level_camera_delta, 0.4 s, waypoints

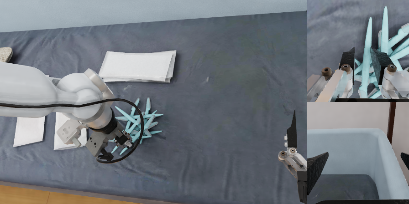R 111 485 208, 14 -3 99, 99 3 -14, 97. L -333 825 330, 1 100 0, -66 1 75, 22. Camera 858, -27 84 46, 95 30 0

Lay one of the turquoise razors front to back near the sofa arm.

L498502501500500501501
